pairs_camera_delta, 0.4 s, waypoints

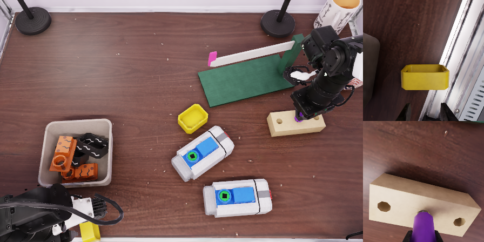R 309 -17 729, 0 44 90, 92 -35 17, 22. L -226 214 589, 25 34 91, 31 86 -41, 32. Camera 723, 0 -43 -90

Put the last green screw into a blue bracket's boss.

R: position x=+1 y=+4 z=+1 rotation rx=+1.4 ry=-0.2 rz=+0.7 grip=-22 | L: position x=+0 y=+0 z=+0 rotation rx=-0.1 ry=+0.0 rz=+0.0 grip=-1
